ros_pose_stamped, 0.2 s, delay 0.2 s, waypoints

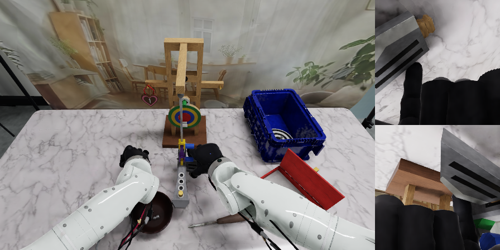R 473 -41 80, 5 51 -86, -100 1 -6, 46, tips -27 -125 202, -13 -181 197, -30 -138 94, -13 -137 83, 2 -129 80. L 488 179 19, -7 15 -99, 92 39 -1, 44, tips -42 139 190, -30 185 186, -29 139 86, -18 136 76, 1 131 70. Camera 84 -15 708, 68 0 -73, 0 -100 0
right_pose: {position: {x: 0.4733, y: -0.0406, z: 0.0795}, orientation: {x: -0.685, y: 0.678, z: 0.165, w: 0.207}}
right_gripper: {position: 0.0462}
right_thumb: {thumb_x: -0.0267, thumb_y: -0.1247, thumb_z: 0.2022}
right_index: {index_x: -0.0129, index_y: -0.1812, index_z: 0.1974}
right_middle: {middle_x: -0.0298, middle_y: -0.1376, middle_z: 0.0945}
right_ring: {ring_x: -0.0133, ring_y: -0.1367, ring_z: 0.0827}
right_little: {little_x: 0.0018, little_y: -0.1285, little_z: 0.0801}
left_pose: {position: {x: 0.4876, y: 0.1788, z: 0.0193}, orientation: {x: -0.552, y: -0.830, z: -0.042, w: 0.070}}
left_gripper: {position: 0.0436}
left_thumb: {thumb_x: -0.0421, thumb_y: 0.1394, thumb_z: 0.1901}
left_index: {index_x: -0.0296, index_y: 0.1848, index_z: 0.1859}
left_middle: {middle_x: -0.0290, middle_y: 0.1392, middle_z: 0.0857}
left_ring: {ring_x: -0.0180, ring_y: 0.1362, ring_z: 0.0758}
left_little: {little_x: 0.0009, little_y: 0.1306, little_z: 0.0697}

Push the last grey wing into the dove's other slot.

right_pose: {position: {x: 0.4735, y: -0.0408, z: 0.0796}, orientation: {x: -0.684, y: 0.679, z: 0.166, w: 0.206}}
right_gripper: {position: 0.0000}
right_thumb: {thumb_x: -0.0268, thumb_y: -0.1247, thumb_z: 0.2022}
right_index: {index_x: -0.0130, index_y: -0.1813, index_z: 0.1974}
left_pose: {position: {x: 0.4593, y: 0.1964, z: 0.0562}, orientation: {x: -0.623, y: -0.778, z: -0.050, w: 0.062}}
left_gripper: {position: 0.0000}
